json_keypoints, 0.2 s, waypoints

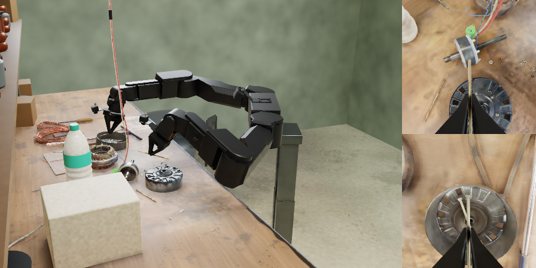R 771 -72 82, 23 17 -96, 57 -82 -1, 5. L 524 288 134, 53 -21 -82, -33 -94 3, 5. Base. Camera 253 1788 756, 6 -94 -34, -100 -6 0
{"right": {"points": [742.8, -92.8, 196.8, 763.6, -61.8, 82.0, 778.1, -82.5, 81.8]}, "left": {"points": [461.0, 313.7, 232.4, 520.3, 276.7, 134.1, 528.4, 299.9, 133.4]}, "base": [0.0, 0.0, 0.000]}

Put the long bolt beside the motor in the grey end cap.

{"right": {"points": [743.5, -92.7, 180.4, 759.2, -56.2, 65.5, 781.3, -87.5, 65.0]}, "left": {"points": [448.3, 260.4, 237.1, 509.5, 225.4, 139.5, 516.3, 244.2, 139.0]}}
